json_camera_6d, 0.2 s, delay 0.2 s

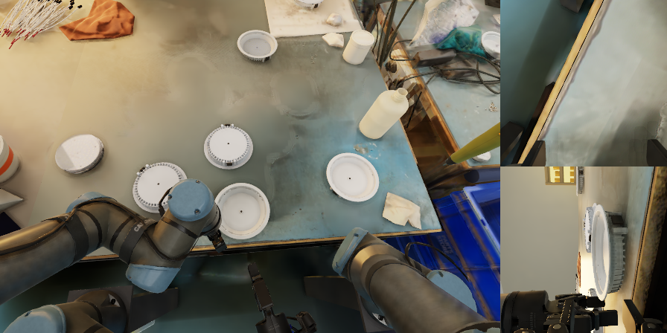R 7 265 616, -35 -82 46, -1 50 87, 46. L -114 183 700, -5 41 91, -52 -79 33, 87. Camera 731, 5 -42 -91
{"right": {"position": [0.007, 0.265, 0.616], "rotation": [0.938, -0.295, 0.180, -0.011, 0.496, 0.868], "gripper": 0.046}, "left": {"position": [-0.114, 0.183, 0.700], "rotation": [-0.853, 0.458, -0.250, -0.520, -0.788, 0.330], "gripper": 0.087}}

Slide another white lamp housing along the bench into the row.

{"right": {"position": [0.007, 0.265, 0.616], "rotation": [0.938, -0.295, 0.180, -0.011, 0.496, 0.868], "gripper": 0.046}, "left": {"position": [-0.095, 0.173, 0.705], "rotation": [-0.854, 0.457, -0.250, -0.518, -0.789, 0.330], "gripper": 0.087}}
